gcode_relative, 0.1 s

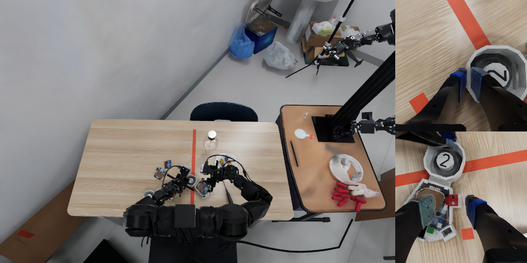R 281 -66 77, 14 63 -77, 98 -21 0, 31. L 296 29 22, 56 -32 -77, -49 -87 0, 4. Camera -127 -34 1291, 49 1 -87, 2 -100 1

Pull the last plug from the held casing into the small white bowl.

T1 G91 G1 X0.2 Y1.7 Z-9.4 A0.0 B0.0 C0.0 S32.3
T2 G91 G1 X0.0 Y0.0 Z0.0 A0.0 B0.0 C0.0 S0.0
